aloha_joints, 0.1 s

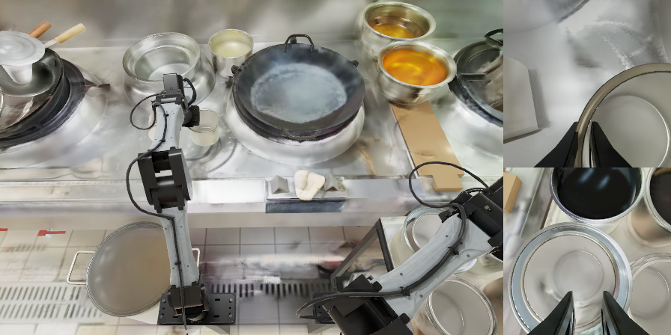R joints -57 59 66 -66 8 15, 114 -429 231, 16 -51 -85, -96 -28 -2, 23. L joints 7 135 126 -47 2 7, 589 278 123, 55 3 -83, 0 -100 -4, 10. Camera -111 40 859, 56 2 -83, -1 -100 -3
[0.129, 2.359, 2.193, -0.817, 0.034, 0.127, 0.10, -0.999, 1.037, 1.159, -1.146, 0.138, 0.255, 0.24]

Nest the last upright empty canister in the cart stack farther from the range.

[0.116, 2.212, 2.140, -0.825, 0.118, 0.238, 0.00, -0.863, 1.055, 1.252, -1.214, 0.176, 0.281, 0.25]
